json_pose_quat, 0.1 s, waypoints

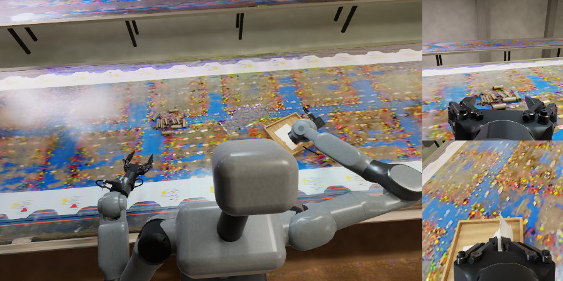R 513 -474 169, 51 -44 -73, -82 -50 -27, 9. L 417 344 214, 94 -23 -25, -24 -97 0, 89. Camera -156 43 1164, 54 -2 -84, -7 -100 -2
{"right": {"position": [0.513, -0.474, 0.169], "rotation": [0.054, 0.787, -0.498, 0.360], "gripper": 0.009}, "left": {"position": [0.417, 0.344, 0.214], "rotation": [0.073, 0.784, -0.099, 0.608], "gripper": 0.089}}

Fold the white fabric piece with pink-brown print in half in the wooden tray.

{"right": {"position": [0.534, -0.462, 0.167], "rotation": [0.045, 0.783, -0.504, 0.362], "gripper": 0.000}}
